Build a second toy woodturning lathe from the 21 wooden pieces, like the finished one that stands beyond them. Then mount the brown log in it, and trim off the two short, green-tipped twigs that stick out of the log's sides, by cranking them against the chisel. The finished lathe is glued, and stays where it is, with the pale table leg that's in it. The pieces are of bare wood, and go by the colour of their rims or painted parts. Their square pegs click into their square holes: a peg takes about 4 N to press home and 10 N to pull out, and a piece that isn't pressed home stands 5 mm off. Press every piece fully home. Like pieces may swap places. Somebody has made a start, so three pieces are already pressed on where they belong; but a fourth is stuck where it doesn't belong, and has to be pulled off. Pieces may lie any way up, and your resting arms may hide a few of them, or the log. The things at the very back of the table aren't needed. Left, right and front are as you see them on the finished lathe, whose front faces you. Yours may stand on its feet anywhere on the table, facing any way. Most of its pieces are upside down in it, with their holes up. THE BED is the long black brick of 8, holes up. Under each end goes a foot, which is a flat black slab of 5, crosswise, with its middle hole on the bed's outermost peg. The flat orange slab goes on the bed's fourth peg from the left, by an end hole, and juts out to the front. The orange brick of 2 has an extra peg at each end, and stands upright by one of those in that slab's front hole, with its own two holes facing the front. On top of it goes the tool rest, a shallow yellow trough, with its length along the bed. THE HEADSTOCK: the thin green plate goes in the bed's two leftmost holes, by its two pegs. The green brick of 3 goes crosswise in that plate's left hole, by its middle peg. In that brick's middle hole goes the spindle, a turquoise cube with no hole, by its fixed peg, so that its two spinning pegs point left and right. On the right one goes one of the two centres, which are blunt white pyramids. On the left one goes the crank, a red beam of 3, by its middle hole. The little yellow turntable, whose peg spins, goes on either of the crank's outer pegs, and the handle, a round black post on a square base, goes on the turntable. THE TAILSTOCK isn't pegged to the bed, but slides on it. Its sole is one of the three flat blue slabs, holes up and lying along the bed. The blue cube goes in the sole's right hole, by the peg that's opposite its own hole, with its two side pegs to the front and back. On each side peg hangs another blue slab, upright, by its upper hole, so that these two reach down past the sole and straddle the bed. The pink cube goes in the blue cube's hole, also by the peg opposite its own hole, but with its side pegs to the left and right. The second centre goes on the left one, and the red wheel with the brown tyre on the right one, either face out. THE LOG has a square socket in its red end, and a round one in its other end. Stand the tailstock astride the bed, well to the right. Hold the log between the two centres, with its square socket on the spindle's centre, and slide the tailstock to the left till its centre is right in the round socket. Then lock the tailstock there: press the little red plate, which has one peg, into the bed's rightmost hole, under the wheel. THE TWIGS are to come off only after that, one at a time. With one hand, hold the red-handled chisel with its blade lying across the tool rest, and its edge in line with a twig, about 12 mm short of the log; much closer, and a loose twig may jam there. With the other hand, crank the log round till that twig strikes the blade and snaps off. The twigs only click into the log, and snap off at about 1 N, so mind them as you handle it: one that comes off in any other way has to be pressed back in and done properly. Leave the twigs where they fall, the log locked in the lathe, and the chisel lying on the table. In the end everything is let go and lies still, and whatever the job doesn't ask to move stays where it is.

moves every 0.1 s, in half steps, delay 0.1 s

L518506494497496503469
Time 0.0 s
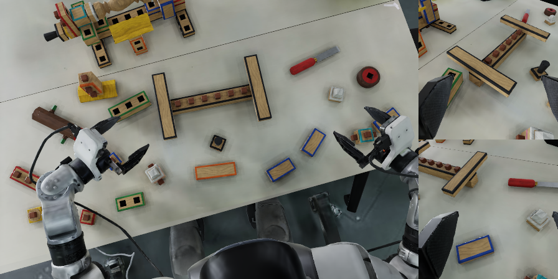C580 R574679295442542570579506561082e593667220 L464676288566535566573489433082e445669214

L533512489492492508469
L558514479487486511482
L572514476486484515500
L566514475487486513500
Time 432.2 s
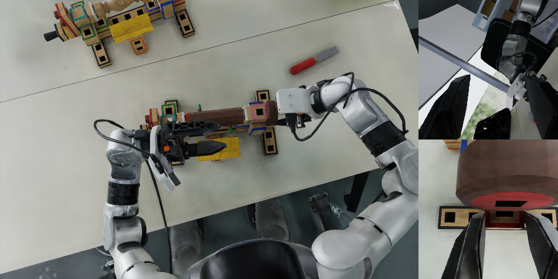C580 R537695301435576494487498599031e586649263 L508648280597478509523588458049e460676238

R505504497
R507502498495502497490
R507502498
R505502497
hold
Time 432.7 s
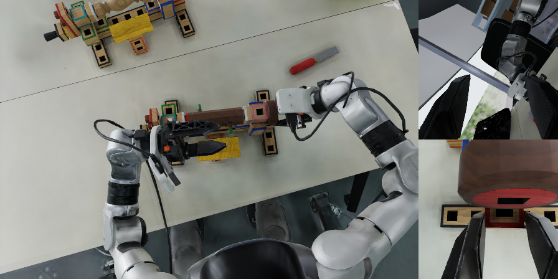C580 R537695300436577492488500599031e586649263 L508648280597478509523588458049e460676238

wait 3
R502500500
hold
hold
R502498500
hold
hold
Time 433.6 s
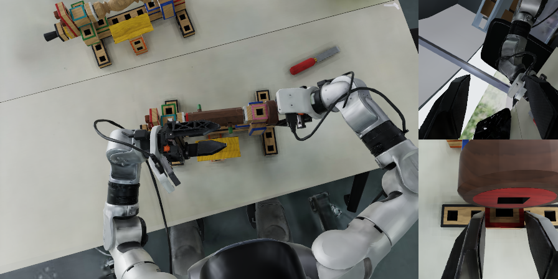C580 R538695300436577492488500599031e586648263 L508648280597478509523588458049e460676238

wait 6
R498498500
R498498500502500500490
hold
hold
hold
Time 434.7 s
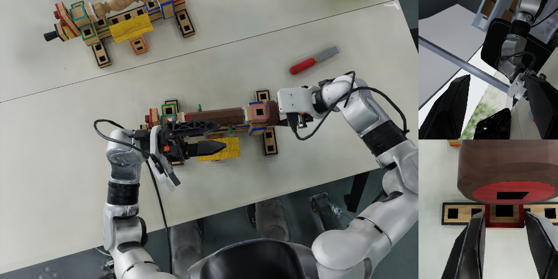C580 R538695300437577492488501599031e586648263 L508648280597478509523588458049e460676238

hold
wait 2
R498496501
R500492500
R496492501
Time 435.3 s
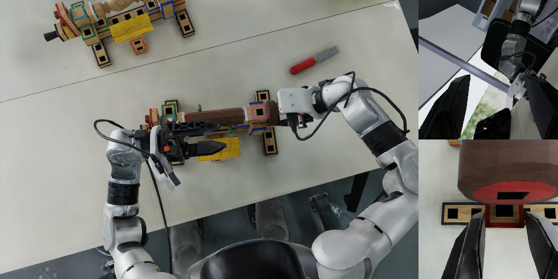C580 R538695300437577493489500599031e586648263 L508648280597478509523588458049e460676238

R494492501499498504490
R491494502
R491494502
R492492500
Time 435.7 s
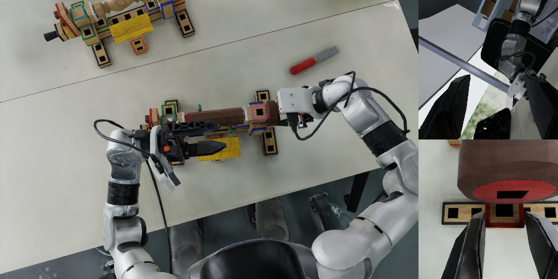C580 R538695300437577492489501599031e586648263 L508648280597478509523588458049e460676238

R492492500
R492492500
R494494501
R496494501
R496494501
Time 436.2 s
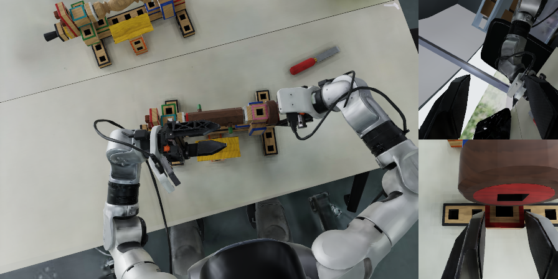C580 R538694300436577492488501599031e586648263 L508648280597478509523588458049e460676238

R498496501
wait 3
R500502500
R500504500502500499490
R498506500502496499490
R498510500502492499490
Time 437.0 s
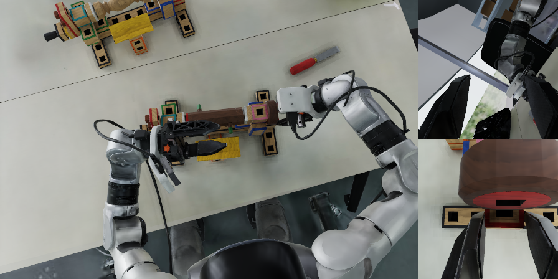C580 R537694300436576492488500599031e586649263 L508648280597478509523588458049e460676238

R502510499500490498490
R503508495500490498490
R505508495500494498490
R507506496
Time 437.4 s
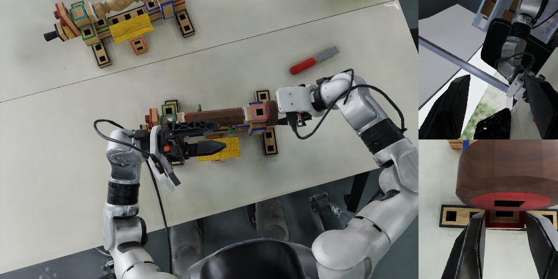C580 R537694301435576490484499599031e585649263 L508648280597478509523588458049e460676238

R507508498499502498490
R508508500499506496490
R506508499499512496490
R504506501499514498490
